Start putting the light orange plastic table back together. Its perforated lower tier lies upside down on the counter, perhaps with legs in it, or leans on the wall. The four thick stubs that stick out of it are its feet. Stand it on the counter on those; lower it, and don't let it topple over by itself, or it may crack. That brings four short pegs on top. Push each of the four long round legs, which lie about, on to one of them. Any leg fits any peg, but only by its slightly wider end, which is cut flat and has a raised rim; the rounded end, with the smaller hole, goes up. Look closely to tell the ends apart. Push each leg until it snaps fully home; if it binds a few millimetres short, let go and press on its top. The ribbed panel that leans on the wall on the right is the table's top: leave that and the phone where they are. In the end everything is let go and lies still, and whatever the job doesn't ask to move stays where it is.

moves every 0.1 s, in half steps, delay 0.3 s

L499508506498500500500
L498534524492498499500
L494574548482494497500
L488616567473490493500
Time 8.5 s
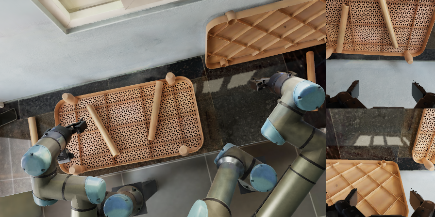C578 R572755328489588545403499477087 L386752285491588547402502478087

L481654576465486490500
L473688573462484487500
L465716561458482487500
L461734540456482484500
L459742515454480482500
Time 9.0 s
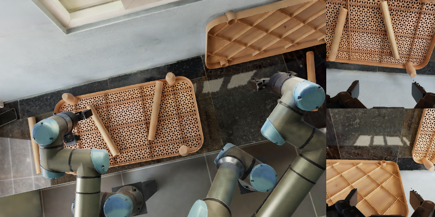C578 R572755328489588545403499477087 L383780300494596527405502470087

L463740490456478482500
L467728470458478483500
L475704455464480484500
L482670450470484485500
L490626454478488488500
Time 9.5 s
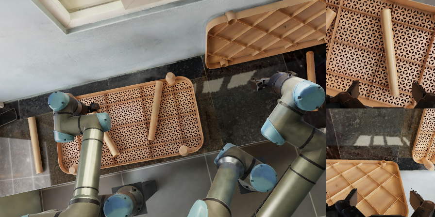C578 R572755328489588545403499477087 L375829303504600495410502456087

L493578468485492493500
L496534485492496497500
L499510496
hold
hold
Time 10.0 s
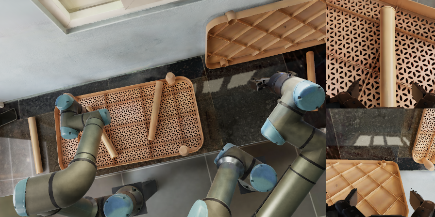C578 R572755328489588545403499477087 L371860294515596477415500447087

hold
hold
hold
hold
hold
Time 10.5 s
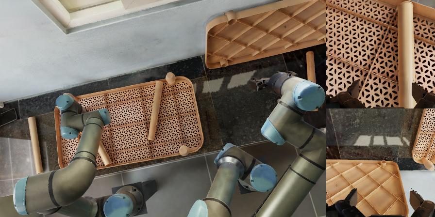C578 R572755328489588545403499477087 L371861294515596476415500447087

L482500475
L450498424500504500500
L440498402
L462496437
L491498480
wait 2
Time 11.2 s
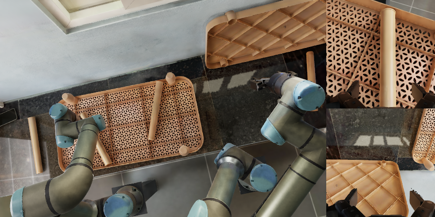C578 R572755328489588545403499477087 L364861282515596476415500448087

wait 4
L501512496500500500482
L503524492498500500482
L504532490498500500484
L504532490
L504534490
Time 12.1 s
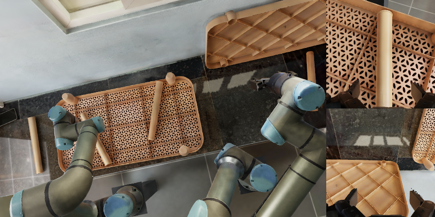C578 R572755328489588545403499477087 L363862280515596476415500448071

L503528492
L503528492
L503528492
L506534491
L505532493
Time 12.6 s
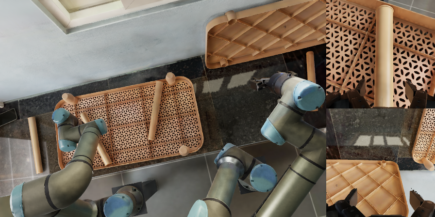C578 R572755328489588545403499477087 L364868279515596476415500448069

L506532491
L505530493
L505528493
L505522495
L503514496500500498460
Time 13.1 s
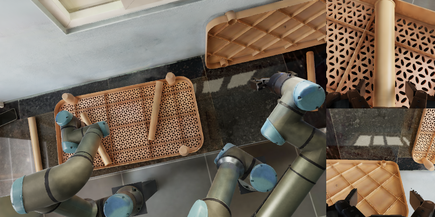C578 R572755328489588545403499477087 L365875277515596476415500448069

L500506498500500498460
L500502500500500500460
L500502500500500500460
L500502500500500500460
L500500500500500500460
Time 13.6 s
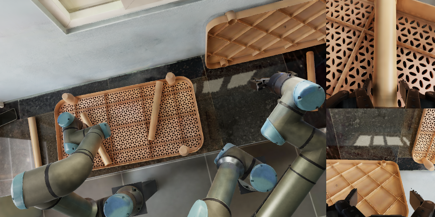C578 R572755328489588545403499477087 L366878276515596476415501448046

L500500500500500500460
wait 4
L500490500
L500478500
L500468500
L498466502
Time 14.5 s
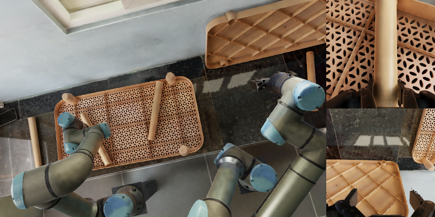C578 R572755328489588545403499477087 L366878276515596476414500448040

L498466502
L499466504
L499466504
L499468504
L500468502
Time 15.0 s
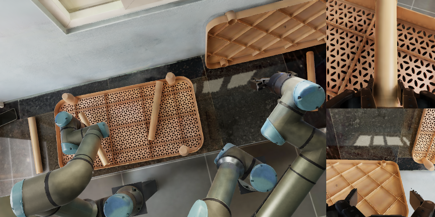C578 R572755328489588545403499477087 L366871275515596476415500448040

L500468502
L499466504
L499466504
L499466504
L500466502
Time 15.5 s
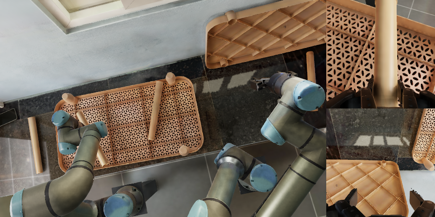C578 R572755328489588545403499477087 L366863276515596476414500448040

L500466502
L500468502
L499480504
L499492504
hold
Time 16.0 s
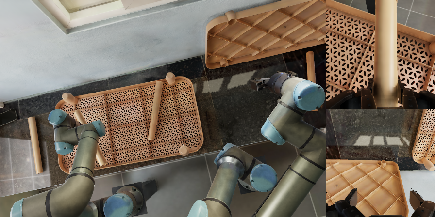C578 R572755328489588545403499477087 L366856275515596476414500448040

hold
L489500506
L458500519502504500490
L413502532502506500490
L365506540502510502490
L321512536502512502490
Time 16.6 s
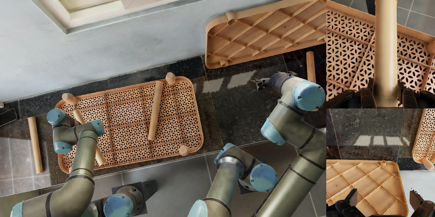C578 R572755328489588545403499477087 L365855277515596476414501448040

L283522524502514502490
L255530498502514500490
L238540467500514500490
L233548434500516500490
L240556405498516500490
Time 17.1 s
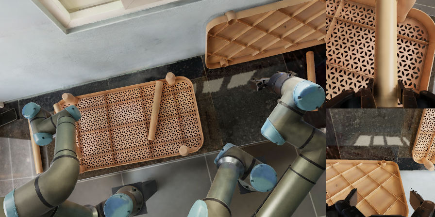C578 R572755328489588545403499477087 L321858284511597477410500457040

L263560382496514499490
L295558369494512499490
L335554372496510499490
L381544392496508497490
L429528429498506498490
